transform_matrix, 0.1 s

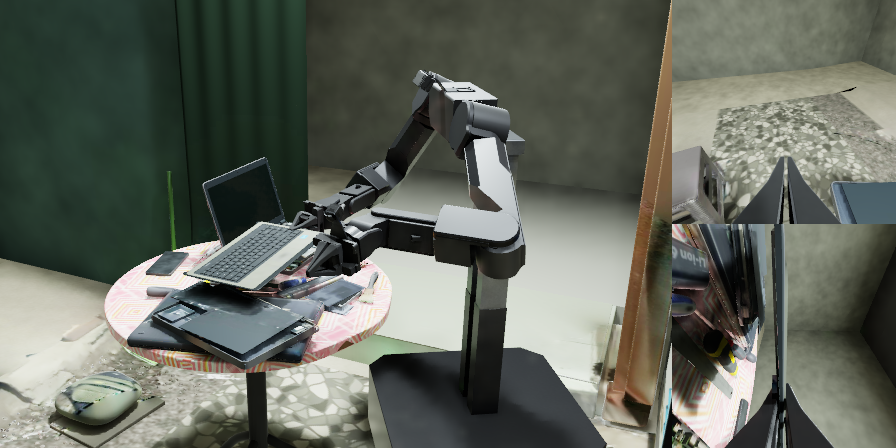R 444 18 137, 71 70 -5, 3 4 100, 4. L 434 549 245, 71 68 -18, 69 -72 1, 2. Camera 524 1844 819, -10 -93 -34, -99 11 0
right matrix: -0.699 0.029 0.715 0.444 0.716 0.036 0.698 0.018 -0.005 0.999 -0.046 0.137; gripper: 0.004
left matrix: 0.127 0.693 0.709 0.434 0.129 -0.721 0.681 0.549 0.983 0.005 -0.181 0.245; gripper: 0.002

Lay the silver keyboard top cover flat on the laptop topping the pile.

right matrix: -0.723 0.011 0.690 0.460 0.691 0.009 0.723 0.081 0.002 1.000 -0.014 0.154; gripper: 0.000
left matrix: 0.127 0.692 0.710 0.434 0.130 -0.721 0.680 0.549 0.983 0.006 -0.182 0.245; gripper: 0.003
